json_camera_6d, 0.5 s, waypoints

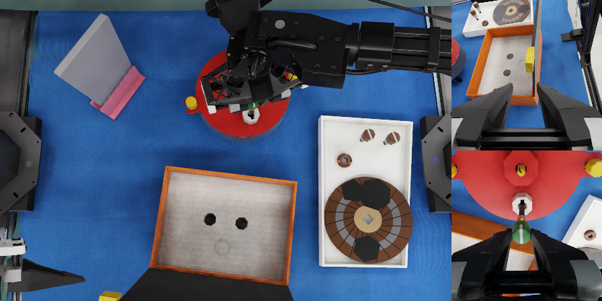R 44 -79 651, 3 23 97, 96 -27 4, 19. L -195 186 523, 88 0 47, -1 100 1, 27. Camera 792, -2 -21 -98
{"right": {"position": [0.044, -0.079, 0.651], "rotation": [-0.269, -0.936, 0.229, 0.963, -0.268, 0.038], "gripper": 0.019}, "left": {"position": [-0.195, 0.186, 0.523], "rotation": [0.475, 0.017, -0.880, -0.010, 1.000, 0.014], "gripper": 0.027}}

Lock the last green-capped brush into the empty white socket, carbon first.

{"right": {"position": [0.048, -0.077, 0.659], "rotation": [-0.277, -0.933, 0.229, 0.960, -0.277, 0.034], "gripper": 0.000}, "left": {"position": [-0.195, 0.185, 0.523], "rotation": [0.475, 0.014, -0.880, -0.010, 1.000, 0.011], "gripper": 0.028}}
